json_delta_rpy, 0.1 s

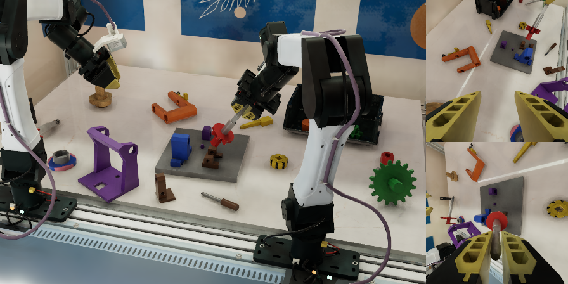R 272 -106 160, 29 54 -79, 5 -83 -55, 12. L 314 222 177, 22 -65 -73, -92 -39 7, 50. Camera -816 -344 756, 82 23 -52, 27 -96 0

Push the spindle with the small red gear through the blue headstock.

{"right": {"position": {"x": 5.9, "y": 9.0, "z": -3.4}, "rotation": {"roll": 2.7, "pitch": 1.9, "yaw": -1.6}, "grip": 0.00}, "left": {"position": {"x": 3.2, "y": -3.3, "z": -4.3}, "rotation": {"roll": -0.7, "pitch": -0.2, "yaw": -1.5}}}
